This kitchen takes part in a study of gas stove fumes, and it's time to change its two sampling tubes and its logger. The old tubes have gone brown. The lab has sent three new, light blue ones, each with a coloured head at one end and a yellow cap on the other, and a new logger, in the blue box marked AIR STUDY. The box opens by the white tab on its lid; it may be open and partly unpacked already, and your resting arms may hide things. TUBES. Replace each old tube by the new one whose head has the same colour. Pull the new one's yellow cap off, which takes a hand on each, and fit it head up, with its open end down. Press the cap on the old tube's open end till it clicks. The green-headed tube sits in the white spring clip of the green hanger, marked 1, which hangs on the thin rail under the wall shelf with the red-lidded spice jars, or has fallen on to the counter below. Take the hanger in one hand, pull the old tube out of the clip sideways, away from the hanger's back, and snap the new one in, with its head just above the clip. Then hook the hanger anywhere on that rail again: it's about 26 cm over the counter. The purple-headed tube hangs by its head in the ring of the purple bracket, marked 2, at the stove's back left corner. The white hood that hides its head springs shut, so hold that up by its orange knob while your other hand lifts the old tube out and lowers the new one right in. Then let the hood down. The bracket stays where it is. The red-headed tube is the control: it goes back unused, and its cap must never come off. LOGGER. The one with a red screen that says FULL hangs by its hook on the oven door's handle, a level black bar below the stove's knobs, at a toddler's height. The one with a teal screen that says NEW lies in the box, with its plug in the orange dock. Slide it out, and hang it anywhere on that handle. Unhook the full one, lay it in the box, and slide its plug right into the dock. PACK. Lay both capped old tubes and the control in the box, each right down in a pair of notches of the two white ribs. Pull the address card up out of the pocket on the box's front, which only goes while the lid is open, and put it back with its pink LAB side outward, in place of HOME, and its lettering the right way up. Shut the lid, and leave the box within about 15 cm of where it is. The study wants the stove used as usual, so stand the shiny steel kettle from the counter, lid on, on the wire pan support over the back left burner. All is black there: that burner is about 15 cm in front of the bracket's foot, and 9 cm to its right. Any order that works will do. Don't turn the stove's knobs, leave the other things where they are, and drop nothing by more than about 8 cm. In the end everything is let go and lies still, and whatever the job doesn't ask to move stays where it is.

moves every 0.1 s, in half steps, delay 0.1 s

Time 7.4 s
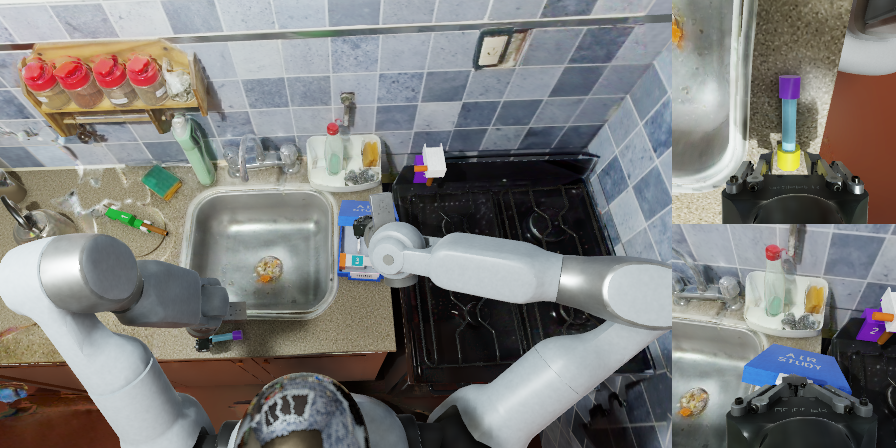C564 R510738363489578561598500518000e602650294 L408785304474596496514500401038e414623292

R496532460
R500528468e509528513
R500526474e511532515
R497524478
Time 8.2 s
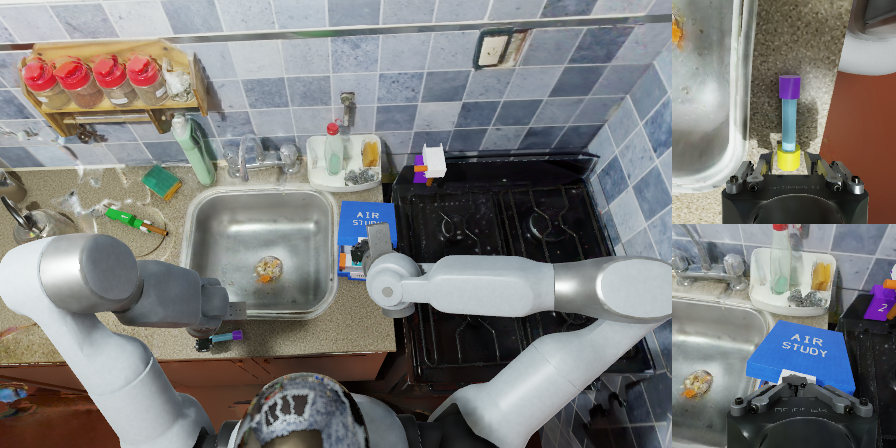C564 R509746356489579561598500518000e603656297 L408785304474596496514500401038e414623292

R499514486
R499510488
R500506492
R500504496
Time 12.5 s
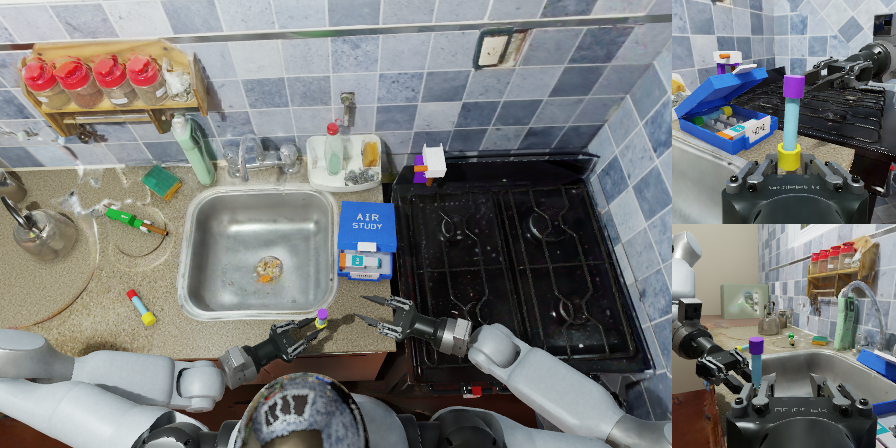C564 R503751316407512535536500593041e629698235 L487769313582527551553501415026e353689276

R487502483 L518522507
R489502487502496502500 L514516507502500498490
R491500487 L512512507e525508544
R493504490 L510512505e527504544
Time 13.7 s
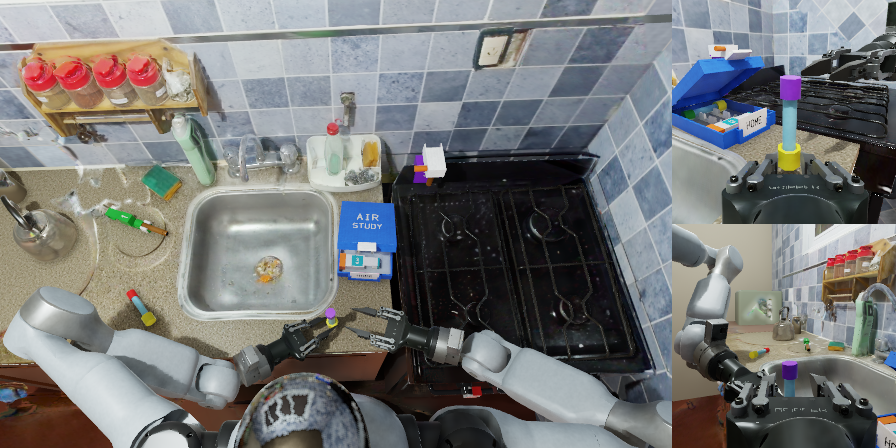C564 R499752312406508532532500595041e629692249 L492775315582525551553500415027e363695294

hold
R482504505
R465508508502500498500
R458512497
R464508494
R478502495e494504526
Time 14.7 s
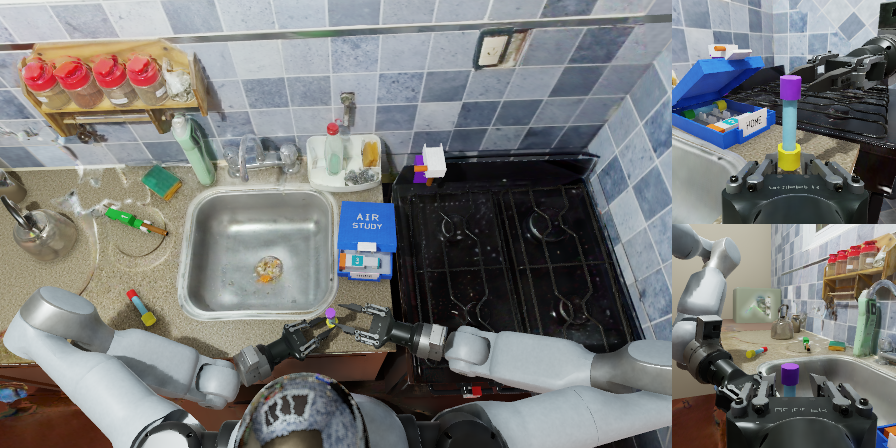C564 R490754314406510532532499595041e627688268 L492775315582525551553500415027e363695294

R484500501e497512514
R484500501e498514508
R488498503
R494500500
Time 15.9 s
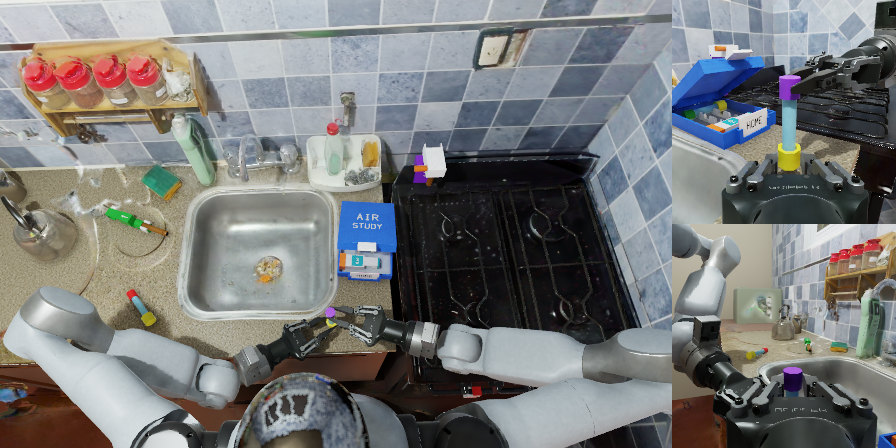C564 R487754315405510531531499595022e626690272 L492775315582525551553500415027e363695294

R500498498500500500478
L500506500
L500512500
L500514500
L498516500
R498496500 L498520500e515508517
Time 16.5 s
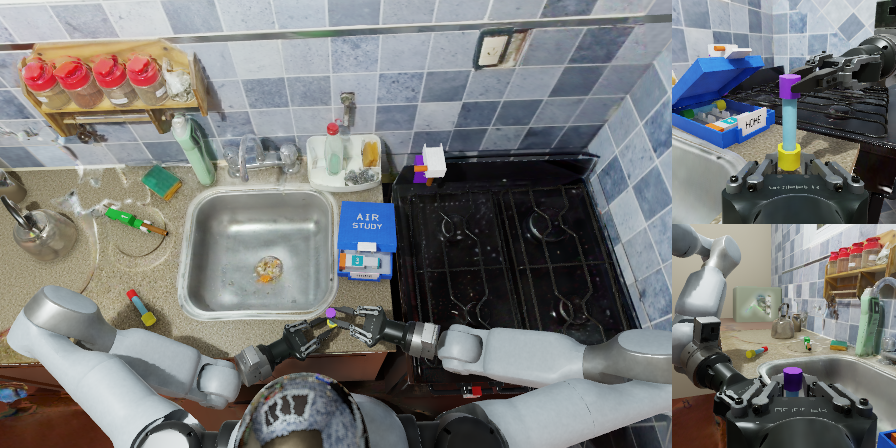C564 R487754315406510531532499595022e626690271 L492776315583524551552500415027e364696295

R498496500e503510490 L496522500e517506519
R500500500 L500500500500500500490
R500500500 L500500500
R502504502
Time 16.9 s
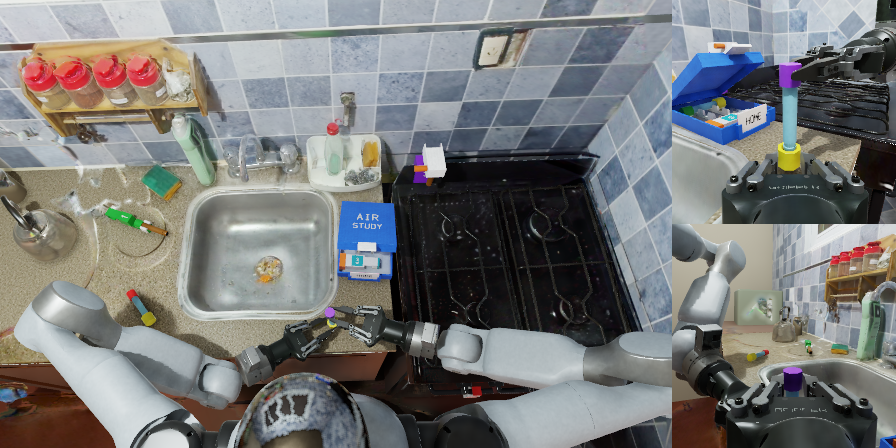C564 R487753314405508531531499595022e626691271 L492778315583524551553500415027e366696297

R502506500
R502506502
R502506502
R502506500
R502506500 L500506500
R502506502 L500512500
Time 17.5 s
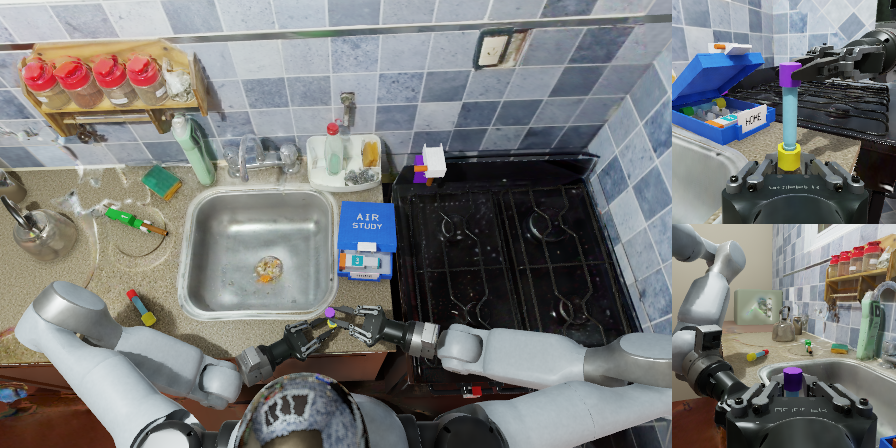C564 R487753314405509531531499595022e626691270 L492778315583523551553500415027e366697298

R500504502 L498512500
L496514500
L498516498
L498516498e513502515
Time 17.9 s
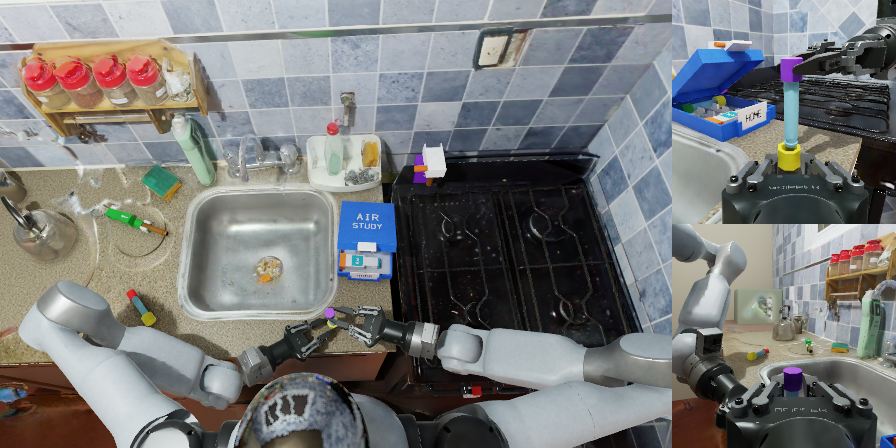C564 R487753314405509531531499595022e626691270 L492781315583523551553500415027e367698298

L498514500e513500515
L496518498
L496514500
L496516498
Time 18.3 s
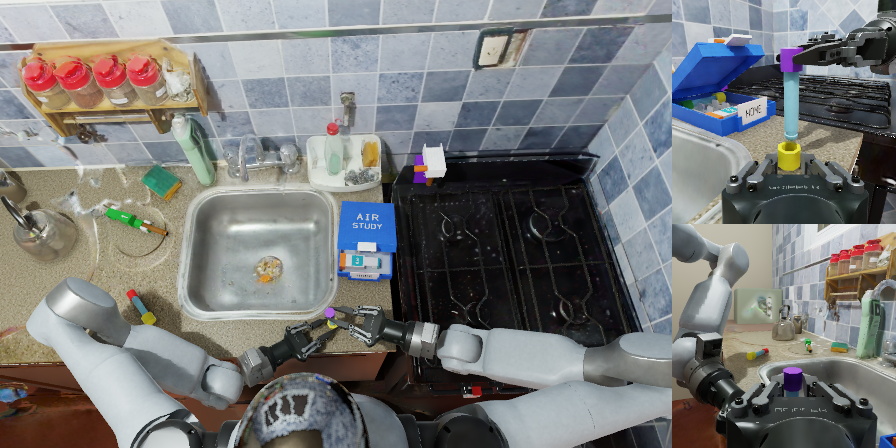C564 R487753314405509531531499595022e626691270 L492783315583523551553500415027e368700300

L498516498
L496518498
L494518498
L494518498e508498508
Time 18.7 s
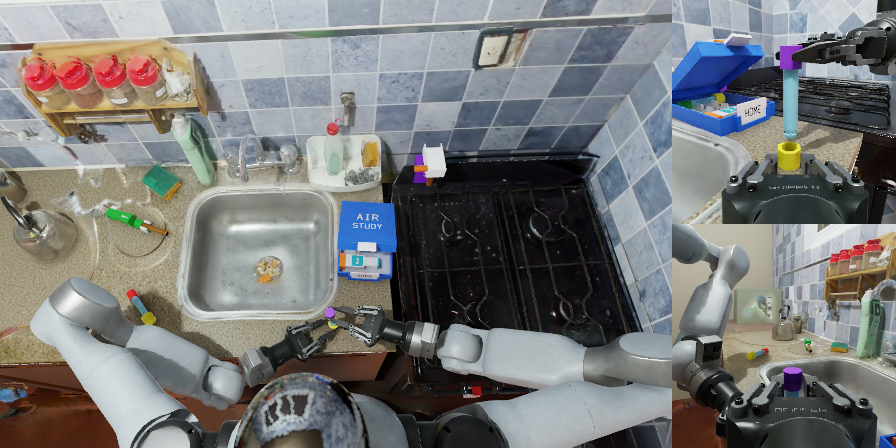C564 R487753314405509531531499595022e626691270 L493783315583521551552500415027e369701301

L492518498498500506490e506496506
L490518495498500506490
L490518495498500506490
L490518495
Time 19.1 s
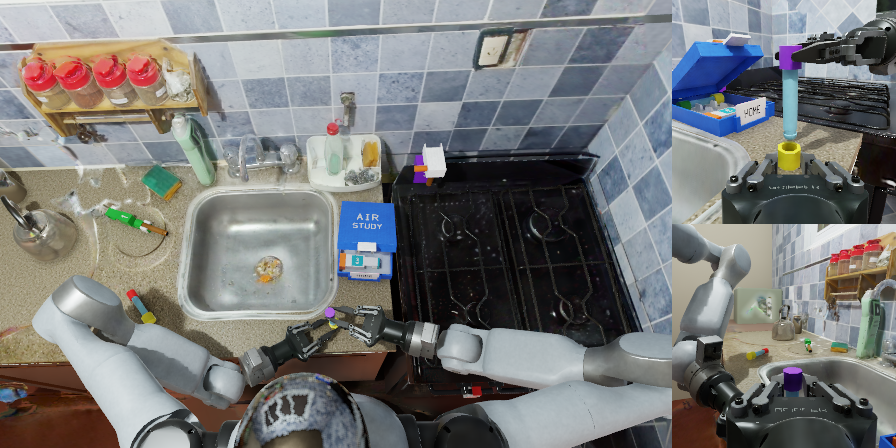C564 R487753314405509531531499595022e626691270 L493783315584521551552500415027e370701302

L490518495
L490518495
L496508498500500504516
L500500500500500500516
L500500500500500500514
L498502500500500500505
R504504502501496490490 L473492484
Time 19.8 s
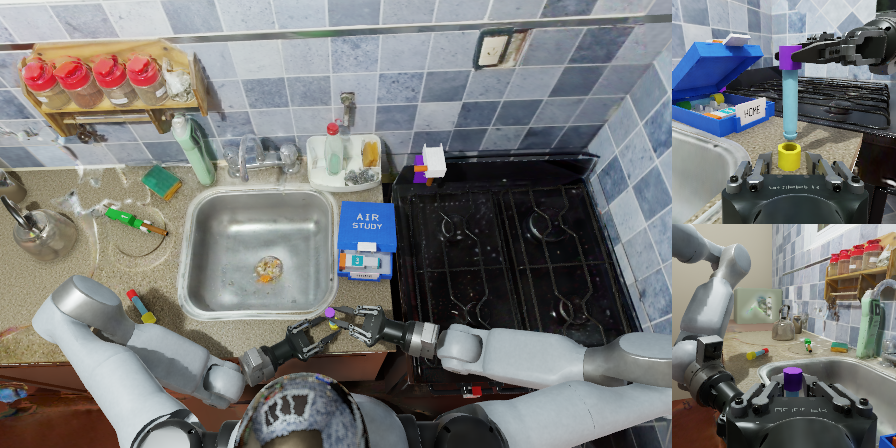C564 R487753314405509531531499595022e627690269 L493783315583521551552500415041e368699300

R506508504499494480490 L450480471
R508500508499494478490 L440474466
R504494502501496488490 L465482480
R504494504503498488490 L476468493e460466439
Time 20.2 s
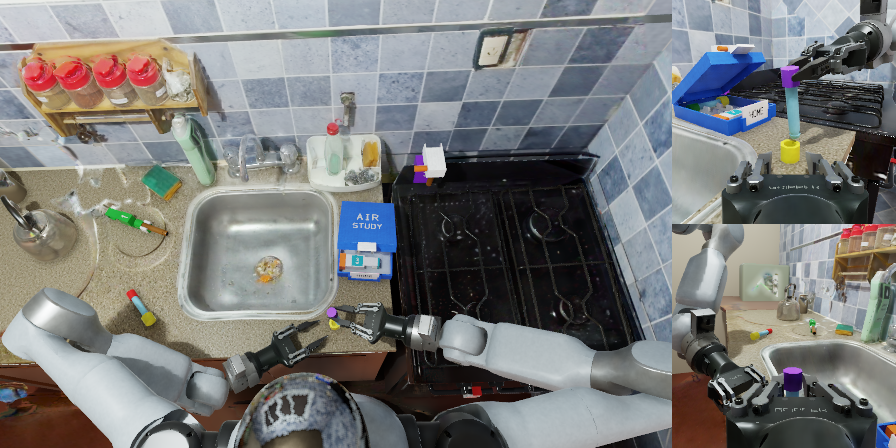C564 R488755316406523527527495596022e628689265 L484779311583521551552500415042e360693290

R504502502499496482490 L474446496e445448409
R504498506499494480490 L468434500
R502494504501496488490 L482458499
R502496504501496486490 L485464519498498502500e471472420
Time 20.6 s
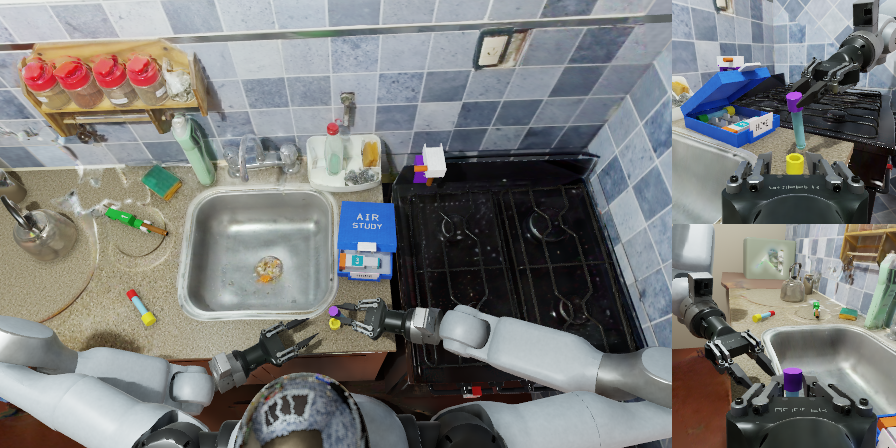C564 R489758317410536524523493597022e628687263 L478768311583522551552500414042e352683273

R504504502499494480490 L478462537496498506500e472462408
R504498504501492478490 L475448549498496504500
R504500504501492478490 L479460555498496506500
R502500504499492478490 L482470559496496506500e505458484
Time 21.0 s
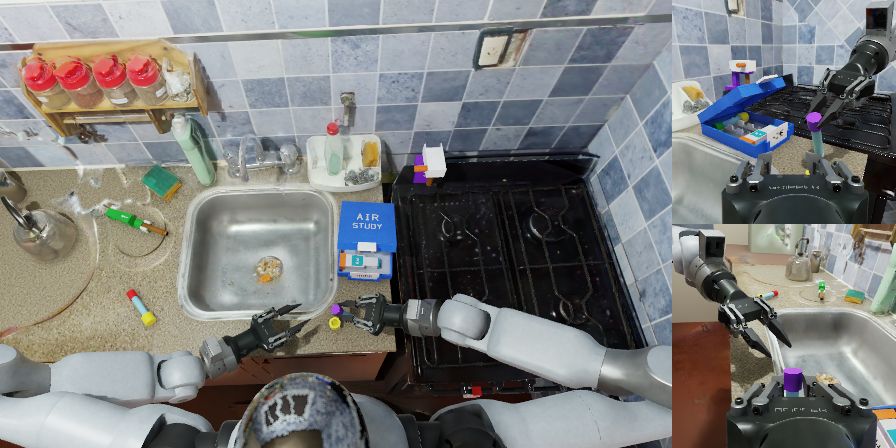C564 R491759318415549521519491598022e627684265 L474761320581526552554500416042e350676265

R502502502499492478490 L484474561496498506500e499474476
R500498502501494486490 L487486541
R502500500501494486490 L487486545500498506500
R504504502499494480490 L483484555496496508500
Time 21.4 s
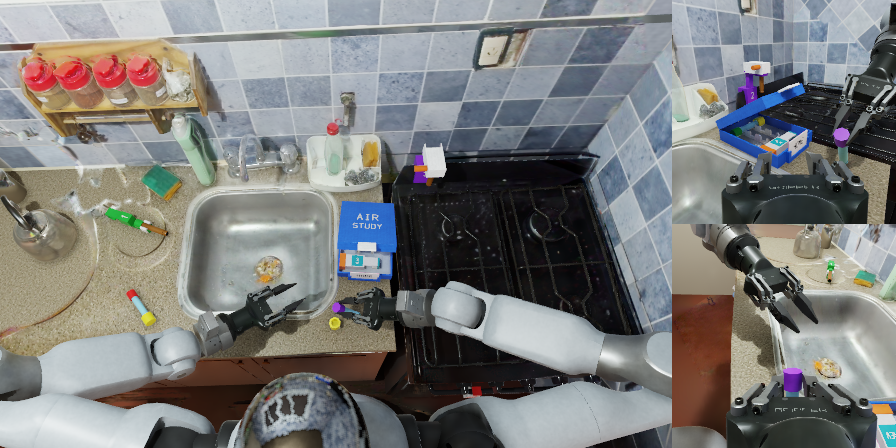C564 R492760318422560517513490599022e625679270 L472757330579530553556499417042e351669263

R504502504499492478490 L482472569498496508500e506476494
R502500502501494486490 L487484541e499496490
R504502506501494486490 L487482543500498504500
R506506504499494480490 L483484555496498506500
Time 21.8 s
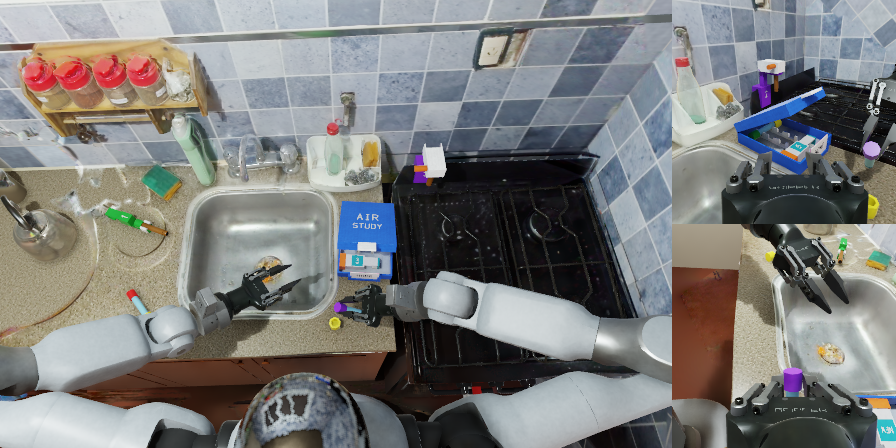C564 R493762319431572513507489599022e621672277 L468752342577535554557499418042e353664264

R506504508501494476490 L480474571498496508500
R504502506501496486490 L485486545
R504502506501494486490 L487484543500498504500e504494504
R508506504499494480490 L483484553496498506500e506492508
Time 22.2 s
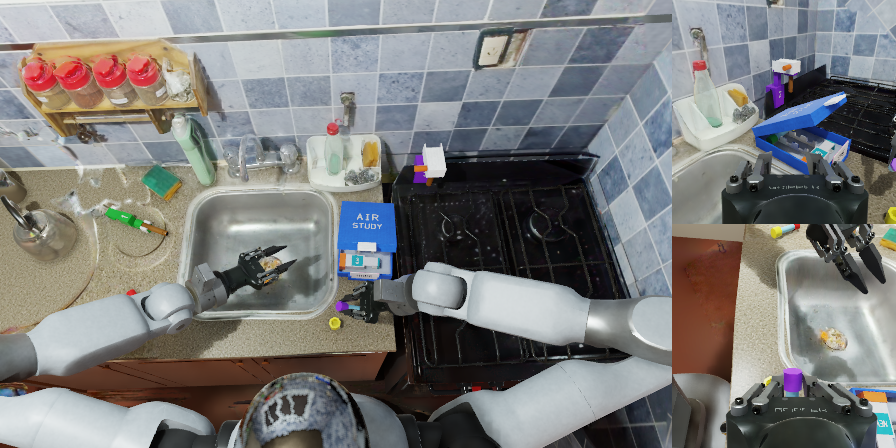C564 R495763320441580510502489599022e616665284 L466748353575538554559500419042e355660266

R506504508499492478490 L480476571496496508500
R502502506499496486490e458444528 L485486545
R506504508499494480490e438424534 L493496516
R515512509500490468490 L498506498
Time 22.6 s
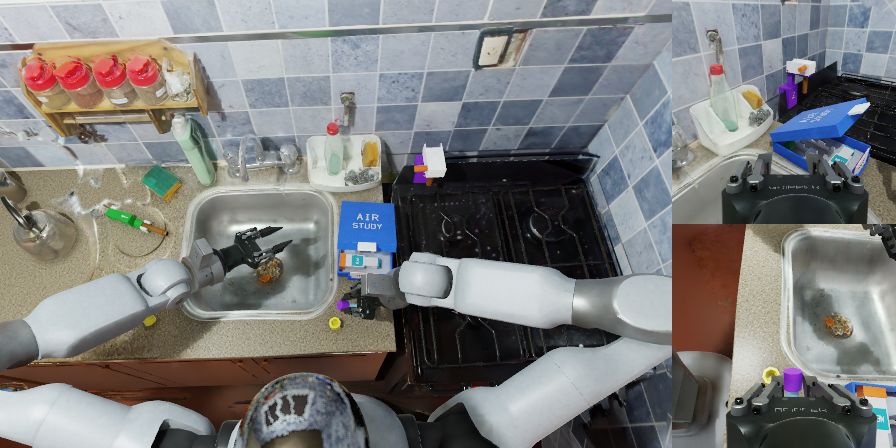C564 R495764320451587507498491600022e607656291 L464745361573541555560501420042e356658267

R515512515500490462490 L498504498
R509510513500490464490e385412543 L498504498
R509508513500488464490e372408534 L498504498
R517510515500490462490 L498504498
